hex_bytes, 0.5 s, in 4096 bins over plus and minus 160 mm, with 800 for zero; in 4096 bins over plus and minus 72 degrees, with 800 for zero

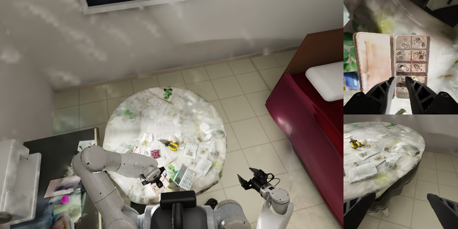R 397 1186 368, -38 57 73, 89 0 46, 82. L -109 1259 359, 5 100 5, -80 7 -59, 17. Camera 1309, -1 84 54, 100 1 0

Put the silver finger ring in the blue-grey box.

80080080080080080000070281981D8D58087FDE56
